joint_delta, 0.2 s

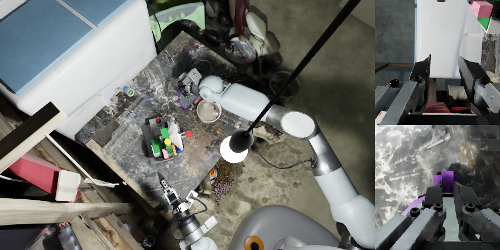R joints 37 56 -93 36 126 -39 11, 814 -446 28, 59 -12 -80, -18 -98 1, 12. L joints 110 72 -61 -115 -58 22 -57, 622 -20 242, 90 -44 -1, -1 -1 -100, 31. Camera 483 17 1099, 17 -28 -94, -85 -53 0

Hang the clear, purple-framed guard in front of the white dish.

R505498501503503497500488 L500500500500500500500501
